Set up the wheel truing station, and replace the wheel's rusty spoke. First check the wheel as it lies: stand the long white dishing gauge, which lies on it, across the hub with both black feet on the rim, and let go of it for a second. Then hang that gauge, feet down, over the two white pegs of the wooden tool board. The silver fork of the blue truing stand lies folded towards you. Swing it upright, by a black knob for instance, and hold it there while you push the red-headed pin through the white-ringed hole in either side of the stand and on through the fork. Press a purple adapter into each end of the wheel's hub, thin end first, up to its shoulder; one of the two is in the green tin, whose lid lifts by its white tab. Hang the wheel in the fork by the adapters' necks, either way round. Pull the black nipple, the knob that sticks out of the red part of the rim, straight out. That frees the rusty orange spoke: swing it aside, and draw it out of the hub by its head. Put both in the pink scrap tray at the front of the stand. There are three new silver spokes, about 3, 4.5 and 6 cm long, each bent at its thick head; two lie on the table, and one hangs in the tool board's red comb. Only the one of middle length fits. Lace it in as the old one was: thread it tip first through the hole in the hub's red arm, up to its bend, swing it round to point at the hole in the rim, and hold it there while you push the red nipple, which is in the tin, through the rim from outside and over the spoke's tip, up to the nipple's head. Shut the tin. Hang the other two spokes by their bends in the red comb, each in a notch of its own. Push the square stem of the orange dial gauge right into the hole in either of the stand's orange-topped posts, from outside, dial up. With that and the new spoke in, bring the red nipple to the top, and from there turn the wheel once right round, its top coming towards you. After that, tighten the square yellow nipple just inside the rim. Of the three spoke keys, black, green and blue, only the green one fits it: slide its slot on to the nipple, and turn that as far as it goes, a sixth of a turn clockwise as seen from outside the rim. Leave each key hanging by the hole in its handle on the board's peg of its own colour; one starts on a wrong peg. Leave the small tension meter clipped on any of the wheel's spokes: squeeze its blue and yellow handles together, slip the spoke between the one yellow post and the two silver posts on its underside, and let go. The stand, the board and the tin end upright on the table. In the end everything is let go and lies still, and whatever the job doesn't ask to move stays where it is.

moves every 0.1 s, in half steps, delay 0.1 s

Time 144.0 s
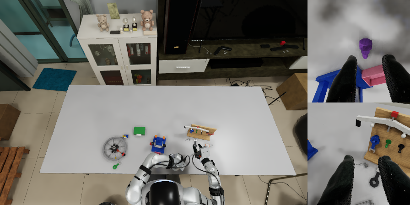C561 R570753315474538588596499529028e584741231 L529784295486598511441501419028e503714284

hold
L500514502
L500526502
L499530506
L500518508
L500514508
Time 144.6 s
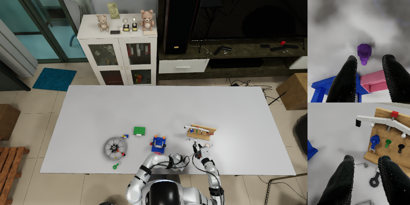C561 R570753315474538588596499529028e584741231 L529788295485598510442500419028e504717284

L501514504
L499516504
L499512504
L499512504
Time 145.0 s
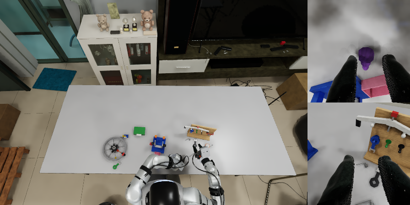C561 R570753315474538588596499529028e584741231 L529790296485598510442500419028e504719283

L502514502
L502512502
L501506504500500498471
L499502504500500498471
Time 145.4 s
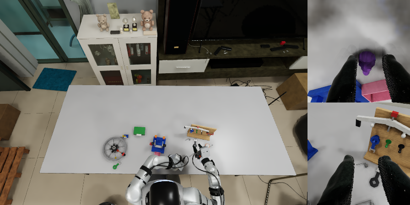C561 R570753315474538588596499529028e584741231 L529792296485598511442500419023e504720283

L500502502500500500482
L500502500500500500482
L500502500500500500482
hold
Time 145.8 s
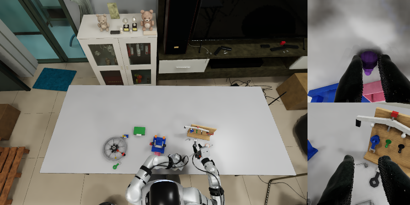C561 R570753315474538588596499529028e584741231 L528793296485598511442500419018e504720283

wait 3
L500476500
L500452500
L480442500504490491490
L461448500507480479490
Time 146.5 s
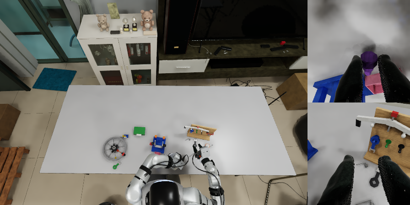C561 R570753315474538588596499529028e584741231 L528788298486598513442503419018e501717285

L447458500510474472490
L453466492511478470490
L451470499513476470490
L452470506515476469490
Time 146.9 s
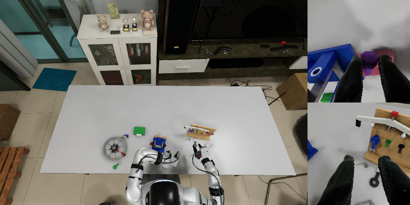C561 R570753315474538588596499529028e584741231 L517782300498598518459515410018e486716291

L455470508517476469490
L457470511517476469490
L456472513520476467490
L456472515520476467490e408508469
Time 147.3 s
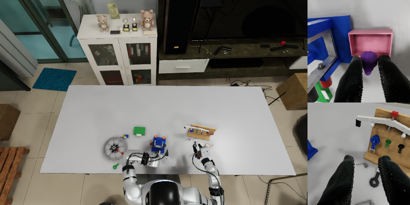C561 R570753315474538589596499529028e584741231 L506780301511596526480528406018e468723289

L460474514520478466490e412492464
L459476511516478465490
L461480508516478465490
L462478512518478465490
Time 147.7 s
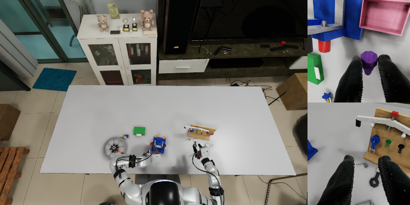C561 R570753315474538589596499529028e584741231 L494778304520590539503539408018e451723281

L464476516520478464490
L461476520522478464490
L465474519522478464490
L465474519522478464490
